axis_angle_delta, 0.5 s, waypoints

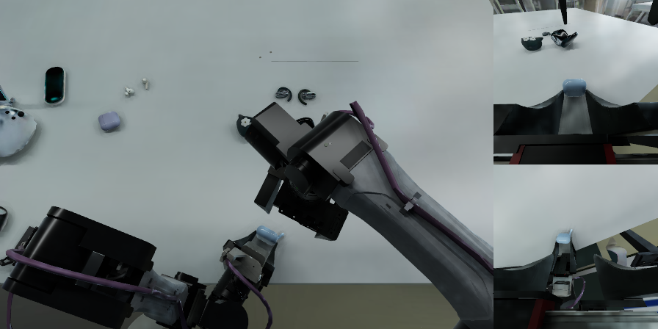R 202 -10 137, 20 -2 -98, -14 -99 -1, 87. L 174 32 24, 98 -19 -7, -19 -98 1, 45. Camera 4 2 706, 42 16 -89, 35 -94 -1

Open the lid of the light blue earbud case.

right position: -1.0 3.4 -5.6; rotation: 0.04 0.97 -0.24 10.0
left position: -0.3 0.3 -0.3; rotation: 0.40 -0.12 0.91 1.0; gripper: 2.9
